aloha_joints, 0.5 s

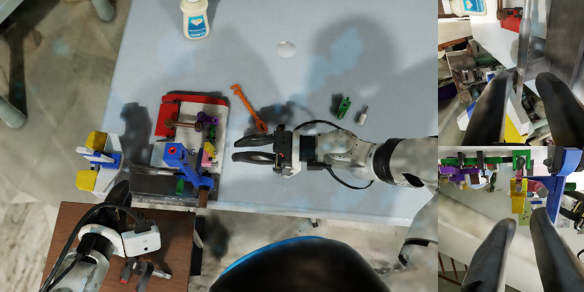R joints -79 -67 118 7 -92 46 -30, 301 -69 92, 40 89 -22, -90 43 7, 21. L joints -31 90 -51 -35 12 16 5, 289 142 94, 76 -43 -48, -43 22 -88, 19. Camera 111 33 661, 33 -11 -94, -32 -95 0
[-0.547, 1.578, -0.894, -0.610, 0.212, 0.288, 0.079, 0.25, -1.379, -1.170, 2.060, 0.121, -1.601, 0.806, -0.518, 0.27]

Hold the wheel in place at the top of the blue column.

[-0.534, 1.728, -0.887, -0.524, 0.223, -0.039, 0.165, 0.33, -1.550, -1.315, 2.103, -0.144, -1.485, 0.502, -0.500, 0.37]
